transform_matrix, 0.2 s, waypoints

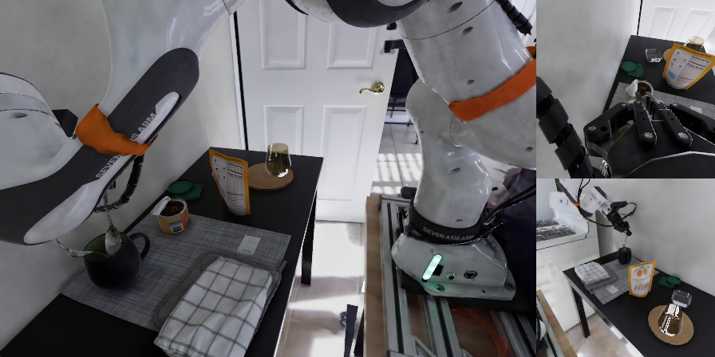R 650 166 239, 19 -79 -58, -97 -24 1, 14. Camera 183 508 534, 28 -80 -54, -95 -31 -4
matrix: 0.148 -0.970 0.190 0.650 -0.558 -0.241 -0.794 0.166 0.816 0.012 -0.578 0.239; gripper: 0.014

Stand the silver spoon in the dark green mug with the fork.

matrix: 0.148 -0.969 0.197 0.652 -0.560 -0.246 -0.791 0.166 0.815 0.007 -0.579 0.193; gripper: 0.000
